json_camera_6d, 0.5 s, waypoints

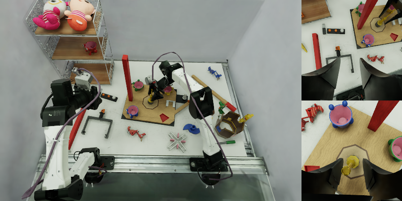R 1 -27 1016, -78 54 32, -37 -81 47, 45. L -256 -9 764, 30 -36 88, 95 23 -23, 45. Camera 953, 3 -51 -86
{"right": {"position": [0.001, -0.027, 1.016], "rotation": [-0.508, -0.245, -0.826, -0.368, -0.805, 0.465], "gripper": 0.045}, "left": {"position": [-0.256, -0.009, 0.764], "rotation": [0.121, -0.905, -0.408, 0.945, 0.230, -0.230], "gripper": 0.045}}

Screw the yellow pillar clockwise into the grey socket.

{"right": {"position": [0.001, -0.027, 1.016], "rotation": [-0.509, -0.245, -0.825, -0.367, -0.805, 0.466], "gripper": 0.001}, "left": {"position": [-0.256, -0.009, 0.764], "rotation": [0.121, -0.905, -0.407, 0.945, 0.230, -0.230], "gripper": 0.045}}
